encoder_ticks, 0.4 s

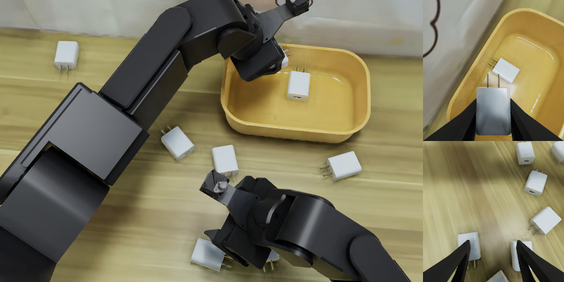R joints -13 23 37 -114 -34 22 69, 312 -19 81, 25 59 -77, 92 -38 1, 57. L joints 50 3 -35 51 29 -32 -65, 575 -74 97, 25 -47 -85, -88 -48 1, 36. Camera 124 -21 763, 41 4 -91, 9 -100 0
1906,2312,2469,752,1656,2295,2835,57,2622,2084,1646,2631,2377,1685,1304,36

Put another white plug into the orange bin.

1924,2325,2526,757,1669,2356,2806,58,2623,2084,1626,2638,2386,1701,1304,21
